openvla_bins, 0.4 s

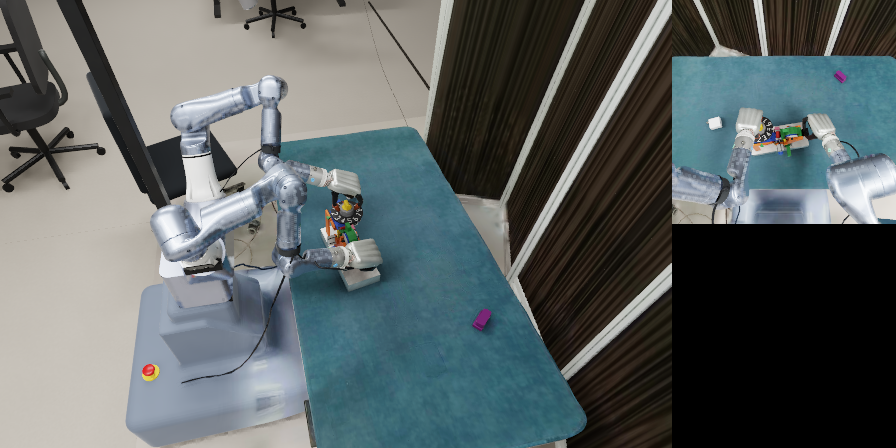R 65 101 1251, -25 -2 97, 93 -27 24, 0, tips -16 102 94, -37 108 127, -34 77 77, -48 82 64, -65 80 58. L 36 -52 1346, 3 78 62, 99 -10 7, 46, tips -4 94 123, 12 129 148, 13 82 72, 32 78 72, 49 80 66. Camera 1142, -1 -67 -75

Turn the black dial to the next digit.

128 128 128 128 128 128 0 128 128 128 128 128 128 128 128 128 128 128 128 128 128 128 128 128 128 127 98 96 161 128 127 129 128 129 128 128 128 128 128 128 128 128 128 128
